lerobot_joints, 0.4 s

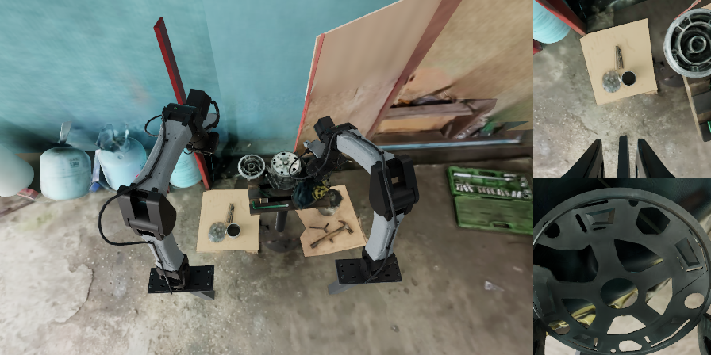R joints 18 111 83 -60 -1 -18, 349 -198 78, 3 2 -100, 59 -81 0, 92. L joints -15 103 104 -76 -1 0, 373 211 220, 25 -5 -97, -25 -97 -2, 22. Camera -149 41 993, 47 -3 -88, -5 -100 0
{"right_j1.pos": 17.6, "right_j2.pos": 110.7, "right_j3.pos": 83.0, "right_j4.pos": -60.1, "right_j5.pos": -0.7, "right_j6.pos": -18.4, "right_grip.pos": 93, "left_j1.pos": -15.3, "left_j2.pos": 103.5, "left_j3.pos": 104.5, "left_j4.pos": -76.5, "left_j5.pos": -1.0, "left_j6.pos": -0.4, "left_grip.pos": 22}

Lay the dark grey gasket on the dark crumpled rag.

{"right_j1.pos": 19.3, "right_j2.pos": 111.9, "right_j3.pos": 84.2, "right_j4.pos": -58.7, "right_j5.pos": -0.9, "right_j6.pos": -16.3, "right_grip.pos": 89, "left_j1.pos": -15.3, "left_j2.pos": 103.5, "left_j3.pos": 104.5, "left_j4.pos": -76.5, "left_j5.pos": -1.0, "left_j6.pos": -0.4, "left_grip.pos": 23}
